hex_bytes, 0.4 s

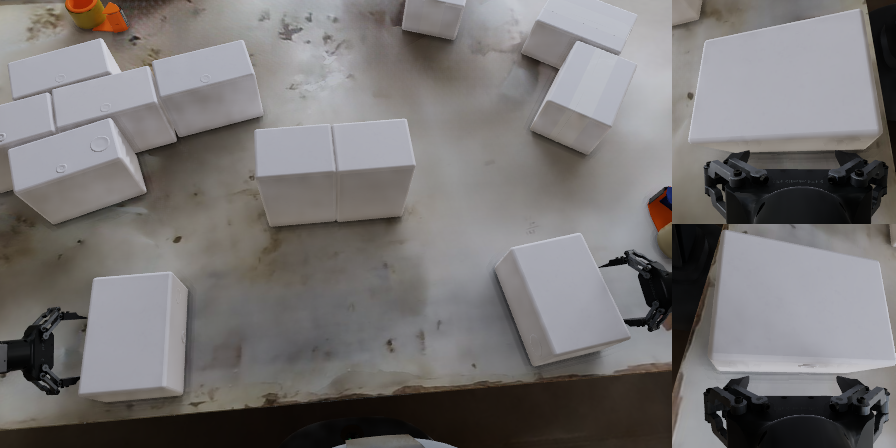R 531 918 277, -42 89 16, -21 -26 94, 102. L -465 918 176, 39 88 27, 9 26 -96, 102. Camera 996, 0 91 42, 100 0 0

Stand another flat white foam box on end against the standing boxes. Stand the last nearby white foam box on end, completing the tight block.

8B980487B8008008000008B07FD87E7FD822819000
